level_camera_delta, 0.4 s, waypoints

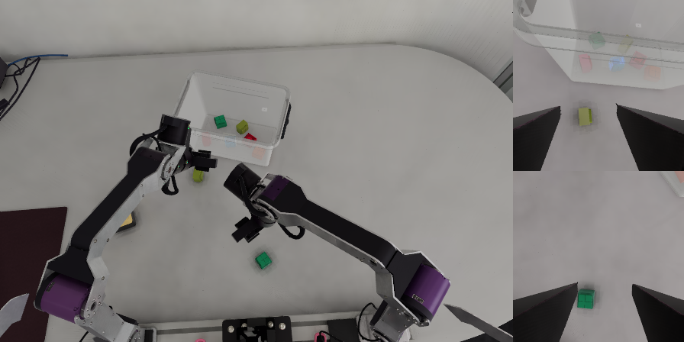R -3 787 228, -12 99 12, 78 2 63, 57. L -180 775 394, 8 85 52, 99 0 -15, 56. Camera 923, -2 91 41, 100 2 0

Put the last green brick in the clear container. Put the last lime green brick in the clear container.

R504569431486508487501 L492580491498493500501
